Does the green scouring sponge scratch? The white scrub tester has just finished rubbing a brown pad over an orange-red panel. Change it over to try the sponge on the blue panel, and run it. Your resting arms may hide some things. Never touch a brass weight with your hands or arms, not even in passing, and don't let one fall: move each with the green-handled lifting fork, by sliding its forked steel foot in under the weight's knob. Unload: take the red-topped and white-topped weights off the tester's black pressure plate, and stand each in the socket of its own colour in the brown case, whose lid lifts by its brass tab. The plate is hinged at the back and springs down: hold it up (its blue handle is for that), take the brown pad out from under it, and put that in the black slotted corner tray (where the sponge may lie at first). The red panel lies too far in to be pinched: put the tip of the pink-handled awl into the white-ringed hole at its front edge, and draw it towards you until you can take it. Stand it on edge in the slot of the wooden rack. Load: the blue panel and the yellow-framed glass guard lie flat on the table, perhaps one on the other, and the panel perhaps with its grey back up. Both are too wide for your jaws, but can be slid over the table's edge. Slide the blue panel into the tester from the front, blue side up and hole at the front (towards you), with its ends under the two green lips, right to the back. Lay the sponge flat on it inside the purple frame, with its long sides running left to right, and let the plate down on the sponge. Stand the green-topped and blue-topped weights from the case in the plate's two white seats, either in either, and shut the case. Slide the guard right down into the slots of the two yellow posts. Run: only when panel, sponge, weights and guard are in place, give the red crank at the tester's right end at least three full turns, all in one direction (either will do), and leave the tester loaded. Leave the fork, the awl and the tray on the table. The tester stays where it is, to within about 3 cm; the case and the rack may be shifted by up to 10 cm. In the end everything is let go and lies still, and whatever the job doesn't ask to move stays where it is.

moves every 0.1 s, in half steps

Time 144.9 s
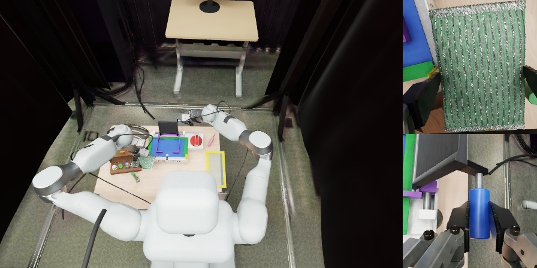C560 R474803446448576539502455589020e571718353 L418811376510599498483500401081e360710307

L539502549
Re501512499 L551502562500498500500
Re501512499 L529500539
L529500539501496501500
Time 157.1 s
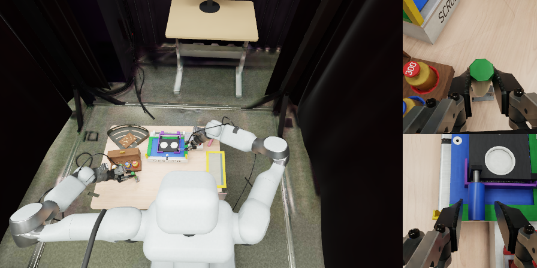C560 R479814402448585509502490600035e587716347 L404825361560574530544501410020e353710270

L499502496499500499489
L500502494497500500489
L500502497500500500489
R496476493500508511540
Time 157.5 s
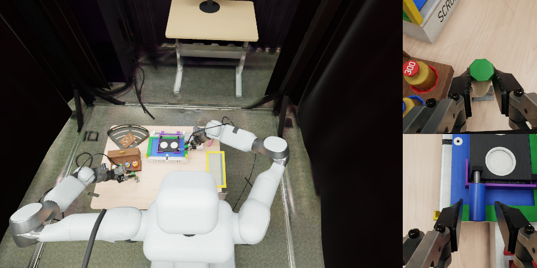C560 R478813402446584510503490599040e589717346 L404825361560574530544501410020e353710270

R493452487501516524540
R497442483502520528540
R495442477501520530535
R489440474501520530524
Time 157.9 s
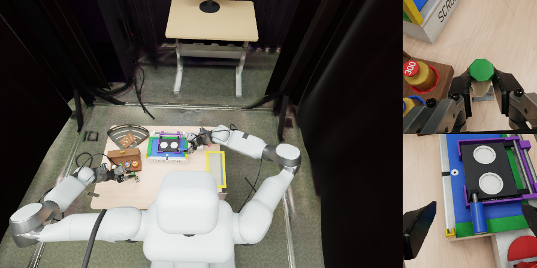C560 R477802400433572520519491598091e600719338 L404825361560574530544501410020e353710269

R492442477501520530513
R492440474501518530500 L480466519499498501490
R495442477501520530500 L461432540499494501490
R496456482500516523500 L459432559506492500490
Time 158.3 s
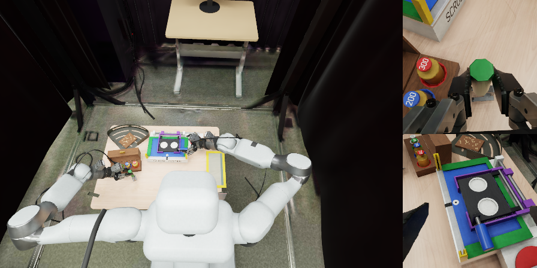C560 R475790396424557531534495594099e609723329 L400818364559575530546499411020e353710267

R497474483500508514500 L471458548506494500490
R499480493501506510500e513518479 L480480528501496499490
R501486496500506508500e512518483 L485482528503496500490
R501490496500504506500 L487484524
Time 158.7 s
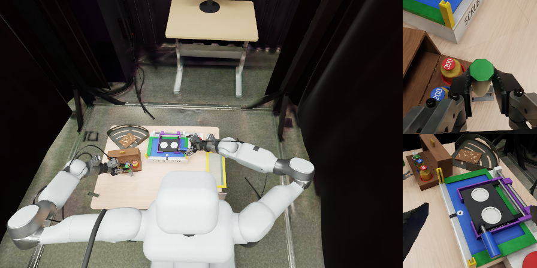C560 R475786394421551534539497592099e612726325 L396815368558575532548500413020e353710268

R501490499500504506500 L490484521
R501490499500504506500 L490486521503498500490
R503492497 L490486521
R503490497499504504500 L491486520501496499490
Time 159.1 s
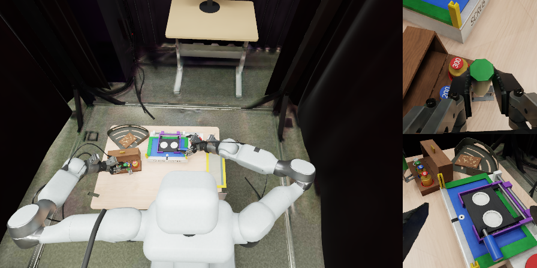C560 R474784394420549536540499591099e612727324 L394814370558575533550500413020e353710268

R503492500 L494486517
L497490511
R504500501 L498492510
R504500501 L498492510
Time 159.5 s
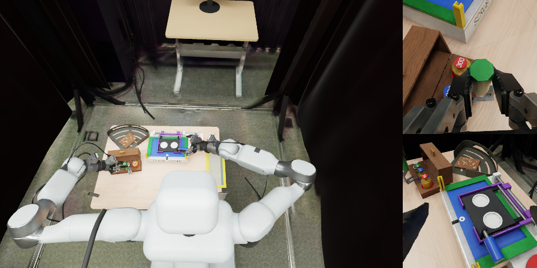C560 R474784394420548537541499591099e613727323 L394813371558574533551499414020e353710269

L500492508
L500492508
L501494507
L501496504
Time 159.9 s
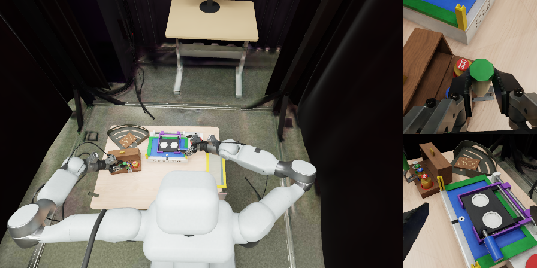C560 R475784394420548537542500591099e613727323 L394812372558574534551500414020e353710269

hold
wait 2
L494500511
L487500524501500501490
L481500529
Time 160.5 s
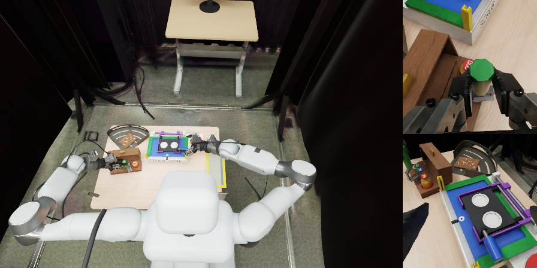C560 R475783394420548537542500591099e613727323 L392812375558574534550501414020e353711271

L481500527
L481500527
L483500528
L487500521
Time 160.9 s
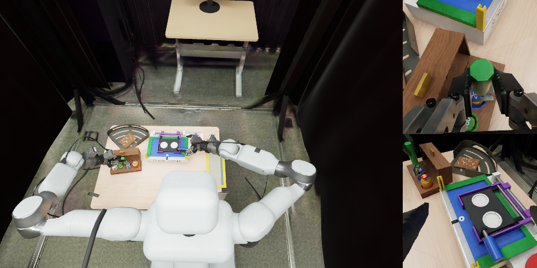C560 R475784394420548537542500591099e613727323 L390812380558574534550501414020e353711276

L491500514
L497492508
L500482508
L500464500
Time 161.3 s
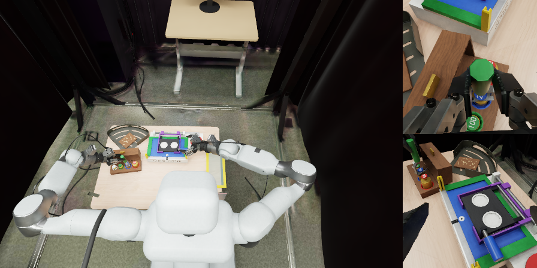C560 R475784394420548537542500591099e613727323 L389810382557574534551500414020e353711277

L500452492501502499490
L503420486503510500490
L505396482503516500490
L528386500504518499490
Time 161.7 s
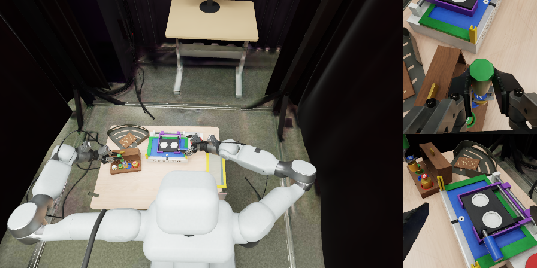C560 R475784394420548537542500591099e613727323 L390794377560575529544500410020e353711271

L548398512503520500490
L567434524503518500490
L570466532503514500490
L570486529501512499490
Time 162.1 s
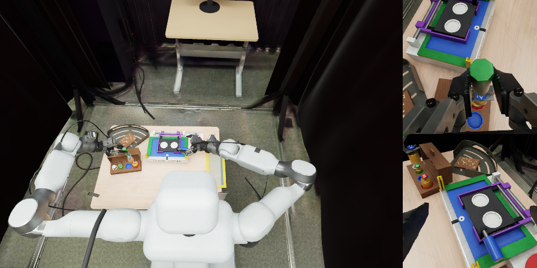C560 R475784394420548537542500591099e613727323 L402783382563574523533501406020e353711276

L545490521501506499490
L543496522500504500490
L553502529500506500490
L572502534500510500490
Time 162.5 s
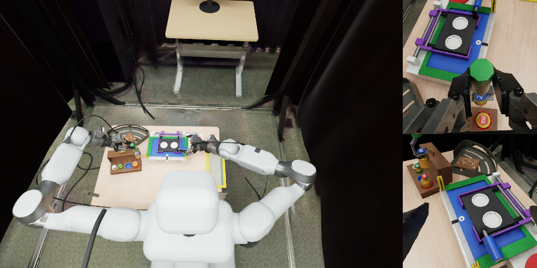C560 R475784394420548537542500591099e613727323 L412782387564574520529501404020e354710284

L544504519e504510530
L542506518500504500490e505514528
L553506526500506500490
L570504532500508500490
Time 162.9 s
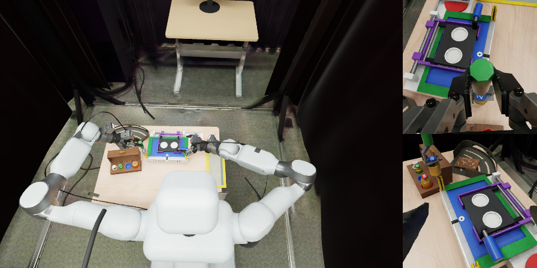C560 R475784394420548537542500591099e613727323 L422783392565574517525501403020e355711292

L546500522
L541502522500504500490
L552504528500506500490
L570502535501508499490
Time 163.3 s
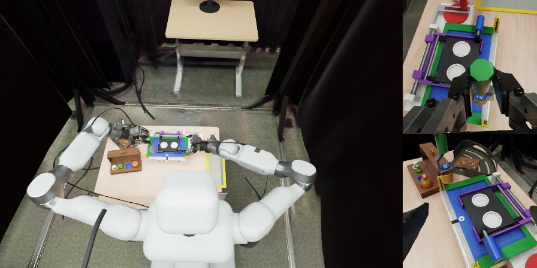C560 R475784394420548537542500591099e613727323 L433784397565574515521501402020e358712301

L542502523
L541504522500504500490
L550506529500506500490
L569502534500508500490
